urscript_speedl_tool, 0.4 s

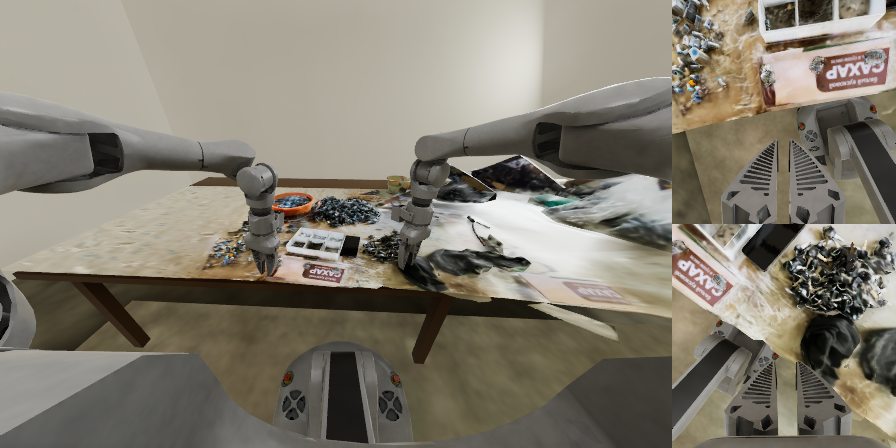R 260 470 529, 0 100 0, 86 0 51, 36. L -243 470 487, -14 99 4, 95 14 -27, 20. Base. Camera 588, 0 50 87, 100 0 0

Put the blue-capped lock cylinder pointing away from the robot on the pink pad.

speedl(in_tool([0.000, 0.000, 0.000, 0.00, 0.00, 0.00]), a=5) # right
rq_move(180) # right
speedl(in_tool([0.000, 0.000, 0.000, 0.00, 0.00, 0.00]), a=5) # left
rq_move(213) # left
set_base([0.049, -0.007, 0.000])
